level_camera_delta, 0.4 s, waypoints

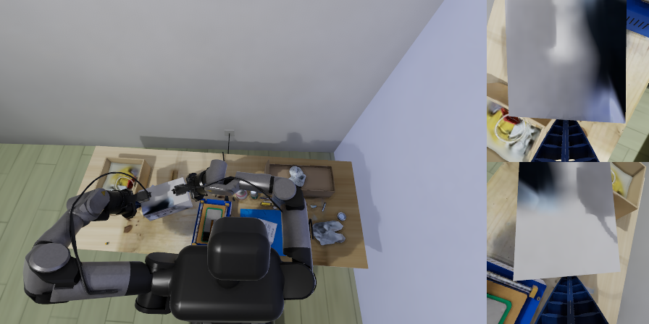R -240 1069 391, -55 83 11, -32 -33 89, 0. L -449 1062 315, 26 93 26, 34 16 -93, 0. Camera 1299, 1 89 45, 100 -2 0

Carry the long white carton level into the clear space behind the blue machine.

R534474570501513502500 L539481599501514499500
